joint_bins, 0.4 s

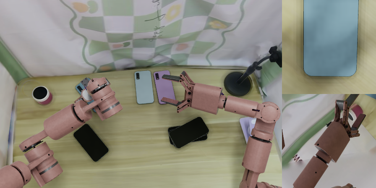R joints -76 100 117 -106 65 91 62, 461 -74 217, 35 89 -28, -63 0 -78, 79. L joints -136 -112 128 -69 1 112 -98, 494 190 70, 27 22 -94, 66 -75 1, 81. Camera 144 -2 1015, 35 0 -94, 0 -100 0

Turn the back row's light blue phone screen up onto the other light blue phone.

128 128 128 128 128 128 128 255 130 134 126 136 126 114 133 255
